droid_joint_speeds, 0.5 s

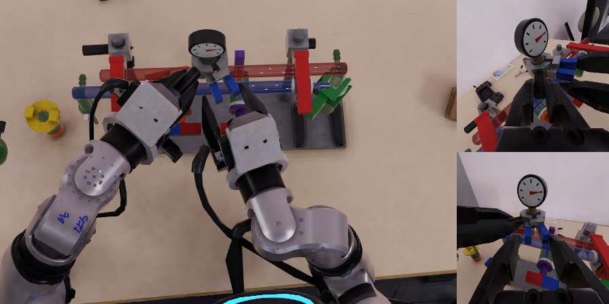R joints -59 -2 11 -33 64 73 -68, 346 15 249, 95 28 -11, 29 -96 0, 42. L joints -63 48 -5 -23 -52 67 -9, 366 60 257, 74 -61 -26, -67 -70 -26, 15. Camera 82 29 927, 28 -2 -96, -6 -100 0

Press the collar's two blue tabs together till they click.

[0.00, 0.01, 0.00, 0.00, -0.01, 0.01, 0.00, 0.48, 0.00, 0.00, 0.00, 0.00, 0.00, 0.00, 0.00, 1.00]
